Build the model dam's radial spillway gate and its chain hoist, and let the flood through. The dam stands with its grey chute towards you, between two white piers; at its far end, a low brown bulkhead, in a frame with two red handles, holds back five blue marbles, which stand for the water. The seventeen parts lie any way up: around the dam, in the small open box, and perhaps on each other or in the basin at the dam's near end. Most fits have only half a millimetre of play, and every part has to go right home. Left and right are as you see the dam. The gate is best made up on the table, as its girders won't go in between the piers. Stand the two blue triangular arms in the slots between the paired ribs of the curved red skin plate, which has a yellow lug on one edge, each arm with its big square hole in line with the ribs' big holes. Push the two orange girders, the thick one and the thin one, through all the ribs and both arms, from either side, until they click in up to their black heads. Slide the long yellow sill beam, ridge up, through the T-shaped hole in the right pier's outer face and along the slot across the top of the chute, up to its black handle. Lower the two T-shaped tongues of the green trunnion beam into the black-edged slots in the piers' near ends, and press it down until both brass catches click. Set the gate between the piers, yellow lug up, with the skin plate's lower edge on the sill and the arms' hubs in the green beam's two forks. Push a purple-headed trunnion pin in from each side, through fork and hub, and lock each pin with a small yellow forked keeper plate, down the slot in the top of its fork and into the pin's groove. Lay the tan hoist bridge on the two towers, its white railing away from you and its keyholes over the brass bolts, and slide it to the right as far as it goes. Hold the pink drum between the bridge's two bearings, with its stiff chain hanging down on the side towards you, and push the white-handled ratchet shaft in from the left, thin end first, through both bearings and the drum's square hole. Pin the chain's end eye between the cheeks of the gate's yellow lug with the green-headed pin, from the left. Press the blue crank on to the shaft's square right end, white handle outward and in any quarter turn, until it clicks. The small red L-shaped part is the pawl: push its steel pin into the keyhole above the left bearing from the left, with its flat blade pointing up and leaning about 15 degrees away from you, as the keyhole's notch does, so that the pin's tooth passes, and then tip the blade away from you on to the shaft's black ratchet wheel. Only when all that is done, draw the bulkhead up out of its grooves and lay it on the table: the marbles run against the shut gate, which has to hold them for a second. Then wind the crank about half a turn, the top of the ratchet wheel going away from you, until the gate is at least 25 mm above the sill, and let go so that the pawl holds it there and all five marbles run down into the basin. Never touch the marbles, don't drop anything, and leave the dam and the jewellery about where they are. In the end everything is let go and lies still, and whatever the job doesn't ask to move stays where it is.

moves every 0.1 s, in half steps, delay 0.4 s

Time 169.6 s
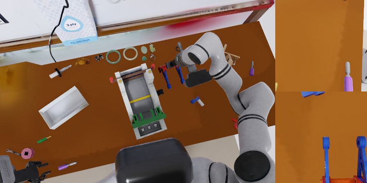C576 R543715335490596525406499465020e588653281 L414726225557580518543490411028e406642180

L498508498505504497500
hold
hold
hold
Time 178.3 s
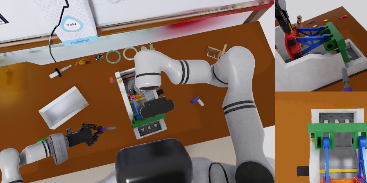C576 R508696299497599511406500467020e562624295 L469718265580549535518536409015e422665189

R497520503483500494490
R498514500489502495490
R498512498491500496490
R498512498489498495490
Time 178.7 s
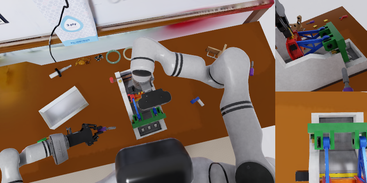C576 R508699300500600500405500467020e560625294 L469718265580549535518536409015e422665189

R500514500489500495490
R498510498493500496490
R499508496495500497490
R499508496493500496490
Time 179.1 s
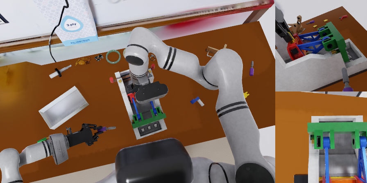C576 R508702301502600492405499467020e556626293 L469718265580549535518536409015e422665189

R500508498493500496490
R500508498493500496490
R501506496
R501502494
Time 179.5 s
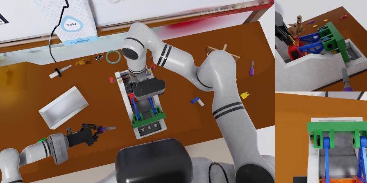C576 R507704302504599486405500467020e552626292 L469718265580549535518536409015e422665189

R501500496
hold
hold
R501502496
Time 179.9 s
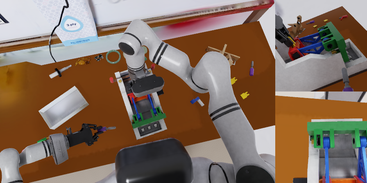C576 R507705302506598483405500468020e549625291 L469718265580549535518536409015e422665189

hold
hold
hold
hold
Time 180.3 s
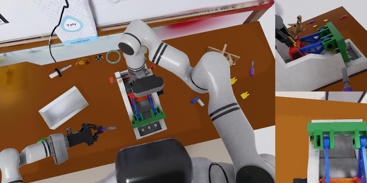C576 R507705302506598483405500468020e548625291 L469718265580549535518536409015e422665189

L506498501487500495490
L512496503475500492490
L517492506463502492490
L521492505451502491490
L525488508441502491490
L529486508434502492490
L528484510435502496490
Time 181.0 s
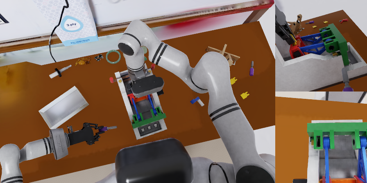C576 R507705302506598483405500468020e548625291 L471717265582550529520522405015e420665194

L528484510436502500490
L526486510444504504490
L525488510450504503490
L523490507458502503490
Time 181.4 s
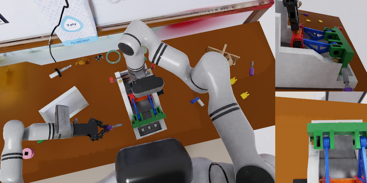C576 R507705301506598483405500468020e548625291 L476715266585552505521475406015e415662211

L521490507466502505490
L523492507479502503490
L525496510491502502490
L513498505
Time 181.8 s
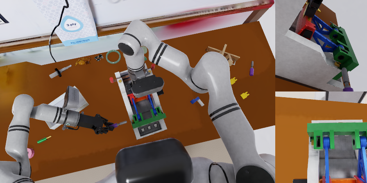C576 R507705301506598483405500468020e548625291 L481713267585551483522439424015e417658230

L503500503
hold
hold
hold
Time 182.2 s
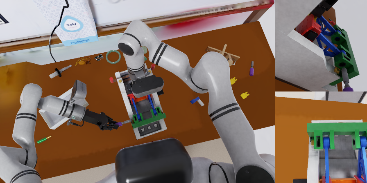C576 R507705301506598483405500468020e548625291 L486712268583549476522429433015e421656238

hold
L500502502
L502502502500498500490
L505500503
L508500502
L508500502
L508500502
L510500502
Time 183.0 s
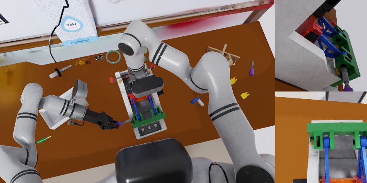C576 R507705301506598483405500468020e548625291 L486712269583550476523429433015e421656238

L510500502
L509500504
L509500504
L511500505
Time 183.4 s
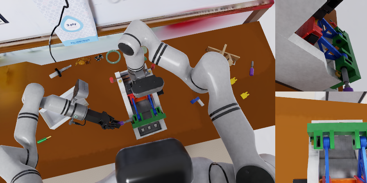C576 R507705301506598483405500468020e548625291 L487712269584550476523429433015e422657238

L513500505
L513500505
L514500503
L514500503
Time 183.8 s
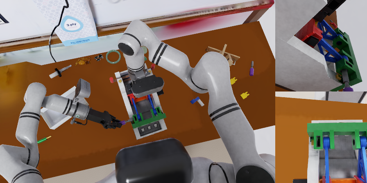C576 R507705301506598483405500468020e548625291 L489712270583550476523429433015e422657239

L513500505
L509500504
L504500501
hold
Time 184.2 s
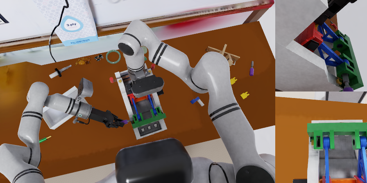C576 R507705301506598483405500468020e548625291 L491712270584550476523429433015e423657239

hold
L508500502
L513500505
L515500505
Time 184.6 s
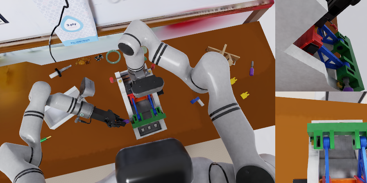C576 R507705301506598483405500468020e548625291 L492712271584550476523429433015e424657240

L515500505
L512500503
L508500502
L508500502
L507500504
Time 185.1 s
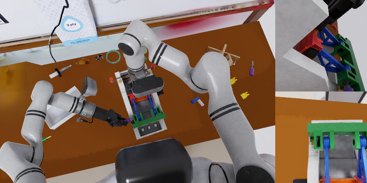C576 R507705301506598483405500468020e548625291 L495712272584550476523429433015e425658240

L507500504
L508500502
L508500502
L506500501
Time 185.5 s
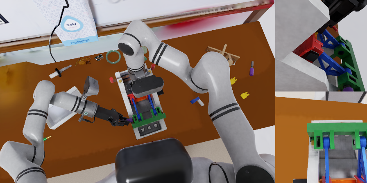C576 R507705301506598483405500468020e548625291 L496712272584550476523429433015e426658241

L504498501
L504498501
L504500501
L504500501
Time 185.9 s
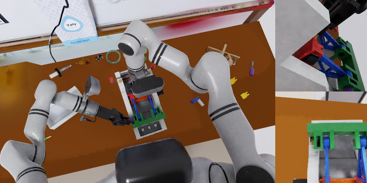C576 R507705301506598483405500468020e548625291 L497712272583550476523429433015e426658241

L504498501
L504498501
L504500501
L504500501
L504500501
L504500501
L504498501
L504498501
L504500501500500500514
L504500501500500500509
L504498501500500500507
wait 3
